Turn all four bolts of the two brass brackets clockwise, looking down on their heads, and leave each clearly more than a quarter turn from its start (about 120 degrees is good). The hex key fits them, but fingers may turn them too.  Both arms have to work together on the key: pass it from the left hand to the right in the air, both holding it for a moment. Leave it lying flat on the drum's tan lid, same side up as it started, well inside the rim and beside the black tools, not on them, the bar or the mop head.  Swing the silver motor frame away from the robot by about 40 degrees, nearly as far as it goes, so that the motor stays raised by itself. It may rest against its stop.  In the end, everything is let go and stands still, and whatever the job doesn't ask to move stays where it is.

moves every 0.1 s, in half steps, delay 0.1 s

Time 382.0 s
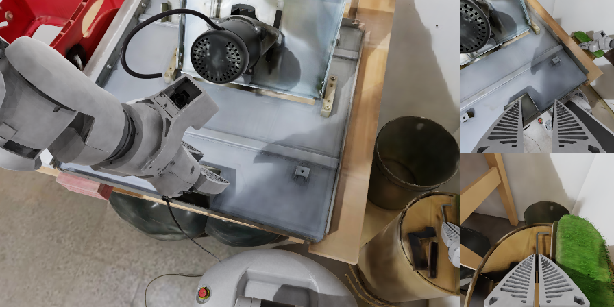C563 R628758314505576565600499493004e594651191 L478633309528594521564499423059e403520239

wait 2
R500504500
R500506500
R500506502
R500506502
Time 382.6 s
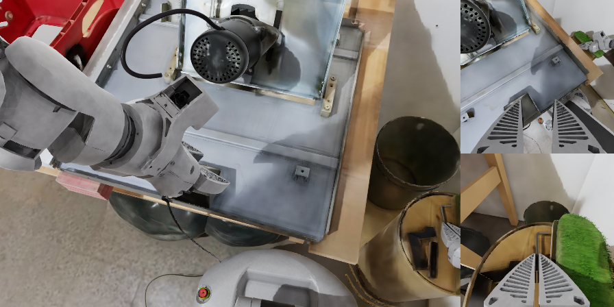C563 R628759313505576565600499493004e593651191 L478633309528594521564499423059e403520239

R500508500
R498508500
R500508500
R500508500
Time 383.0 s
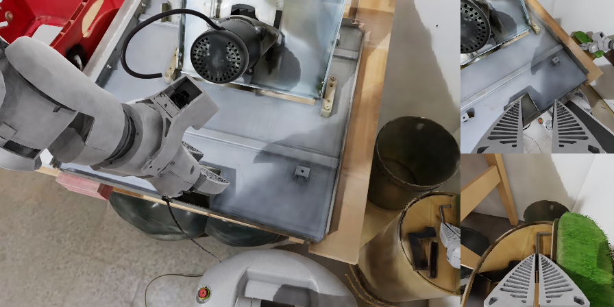C563 R627761314505576565600499493004e592651192 L478633309528594521564499423059e403520239

R502508500
R500508500
R500500500
R500500500
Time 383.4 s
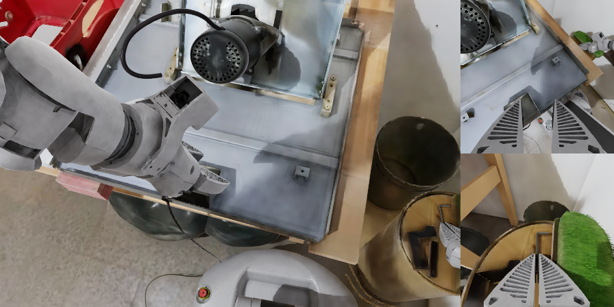C563 R628761314505576565600499493004e592652193 L478633309528594521564499423059e403520239

hold
R503502495
R503504495500500500514
R503504495500500500507
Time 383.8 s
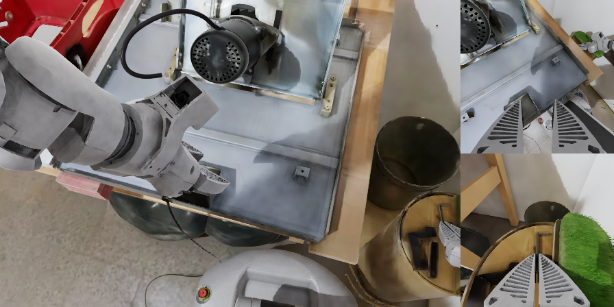C563 R627761315505576565600499493004e592652193 L478633309528594521564499423059e403520239

R502502498500500500505
hold
hold
hold
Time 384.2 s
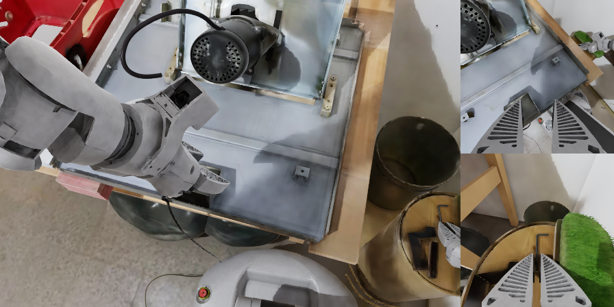C563 R628761315505576565600500493011e592652193 L478633309528594521564499423059e403520239

R502482498
R502462498
R505450493
R504450487
R502436475498500498540
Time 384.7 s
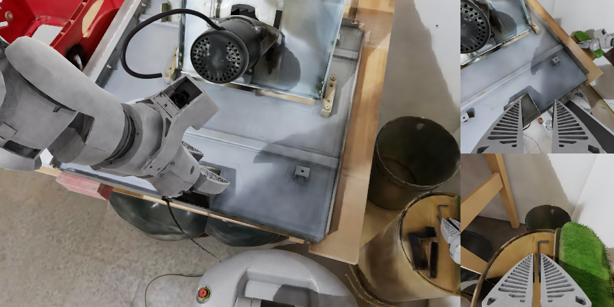C563 R627753315504575566600500493011e596649189 L478633309528594521564499423059e403520239

R500424464498500498540
R493422450496500499532
R490424443496500499514
R487426439496498499507
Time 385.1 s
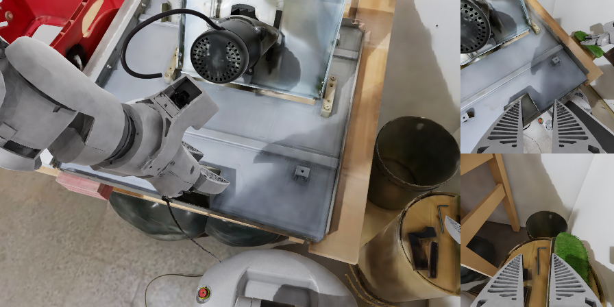C563 R626735311505574567600500492055e603642178 L478633309528594521564499423059e403520239

R487430437494498499500e523452437
R490468453494498499500e507476462
R488510468494498501500
R496510487
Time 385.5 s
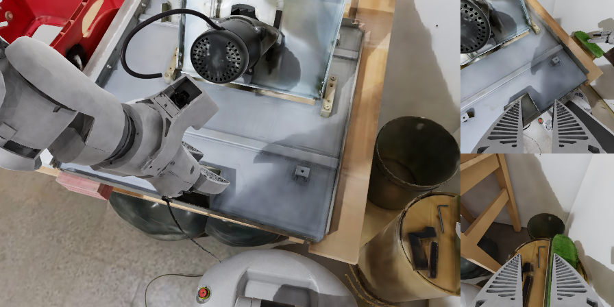C563 R625723303505575566600499493058e608634169 L478633309528594521564499423059e403520239

hold
hold
hold
hold
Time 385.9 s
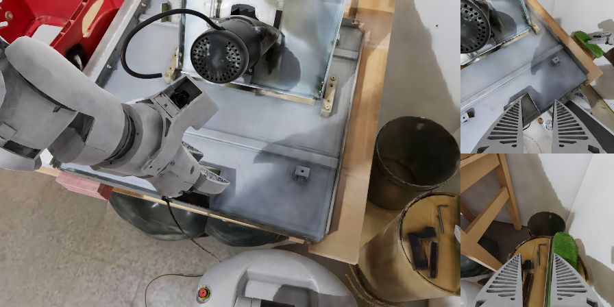C563 R625724302505576565600500493058e608634168 L478633309528594521564499423059e403520239

hold
hold
hold
hold
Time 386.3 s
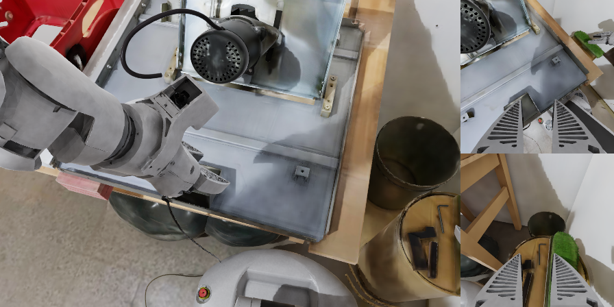C563 R625724302505576565600500493058e608634168 L478633309528594521564499423059e403520239

hold
hold
hold
hold
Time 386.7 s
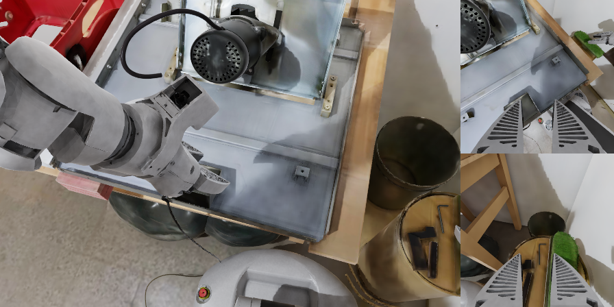C563 R625724302505576565600500493058e608634168 L478633309528594521564499423059e403520239

done
